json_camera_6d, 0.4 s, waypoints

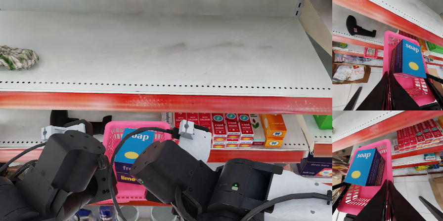R 2 113 599, -24 -8 97, 94 24 25, 4. L -116 110 597, 20 -8 98, 94 -28 -21, 4. Camera 956, 2 -69 -72
{"right": {"position": [0.002, 0.113, 0.599], "rotation": [0.251, -0.968, -0.014, 0.938, 0.240, 0.252], "gripper": 0.004}, "left": {"position": [-0.116, 0.110, 0.597], "rotation": [-0.288, -0.957, -0.024, 0.937, -0.276, -0.214], "gripper": 0.004}}

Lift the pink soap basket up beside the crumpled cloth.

{"right": {"position": [-0.037, -0.001, 0.560], "rotation": [0.321, -0.943, -0.090, 0.912, 0.282, 0.297], "gripper": 0.000}, "left": {"position": [-0.155, -0.005, 0.553], "rotation": [-0.299, -0.948, -0.108, 0.926, -0.261, -0.272], "gripper": 0.000}}
